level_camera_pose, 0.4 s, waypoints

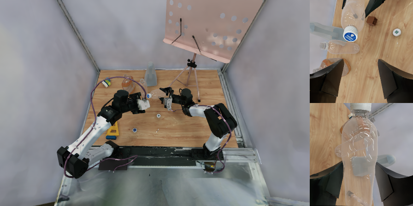R 13 782 514, -95 5 29, 13 -83 55, 58. L -108 728 421, 66 52 54, 22 56 -80, 67. Camera 964, -3 87 49, 100 3 0
R503696379405505529513417555058 L473682355566552554522556420067

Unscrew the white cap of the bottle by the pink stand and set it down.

R503695377404504526511417555017 L474679356569547555522559422068
